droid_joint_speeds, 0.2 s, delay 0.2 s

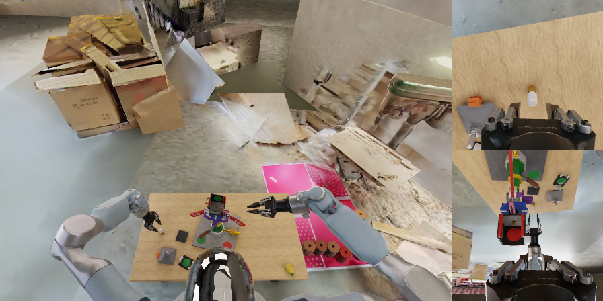R joints -106 -12 77 111 -106 15 53, 415 -126 780, 16 85 -50, -98 19 2, 22. L joints 139 40 -71 -71 146 8 -53, 487 348 429, -4 -25 -97, 98 -19 1, 42. Camera -59 1 1676, 68 -3 -74, -1 -100 2

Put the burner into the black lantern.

[0.00, 0.00, 0.00, 0.00, 0.00, 0.00, 0.00, 0.78, 0.04, 0.07, 0.08, 0.04, -0.05, 0.02, 0.09, 0.59]
